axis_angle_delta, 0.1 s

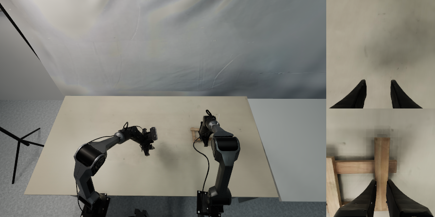R 356 -294 22, -2 0 -100, -100 0 2, 16. L 296 24 69, 6 -45 -89, -99 -16 2, 35. Camera -99 -50 1043, 56 1 -83, 0 -100 -1

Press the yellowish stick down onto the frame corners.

right position: -0.1 1.5 2.4; rotation: 0.22 -0.53 -0.82 1.8; gripper: 0.1
left position: 0.0 0.0 0.0; gripper: 3.5
